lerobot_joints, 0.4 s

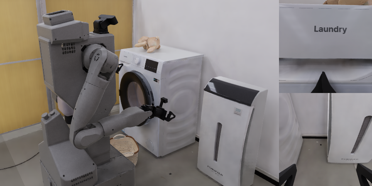R joints 31 -3 -4 127 -4 -27 1, 445 -255 557, 94 -2 -35, -2 -100 0, 89. L joints -14 27 22 -102 35 -12 13, 572 512 728, 94 -1 34, -1 -100 0, 0. Camera -671 -1415 1294, 56 75 -34, 80 -60 0
{"right_j1.pos": 30.6, "right_j2.pos": -2.7, "right_j3.pos": -3.6, "right_j4.pos": 126.7, "right_j5.pos": -4.0, "right_j6.pos": -26.8, "right_j7.pos": 0.9, "right_grip.pos": 99, "left_j1.pos": -13.6, "left_j2.pos": 26.7, "left_j3.pos": 21.7, "left_j4.pos": -102.4, "left_j5.pos": 34.6, "left_j6.pos": -11.7, "left_j7.pos": 13.2, "left_grip.pos": 0}

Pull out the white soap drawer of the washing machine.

{"right_j1.pos": 30.6, "right_j2.pos": -2.7, "right_j3.pos": -3.6, "right_j4.pos": 126.7, "right_j5.pos": -4.0, "right_j6.pos": -26.8, "right_j7.pos": 0.9, "right_grip.pos": 99, "left_j1.pos": -11.8, "left_j2.pos": 27.5, "left_j3.pos": 20.9, "left_j4.pos": -101.6, "left_j5.pos": 34.4, "left_j6.pos": -10.8, "left_j7.pos": 12.7, "left_grip.pos": 0}
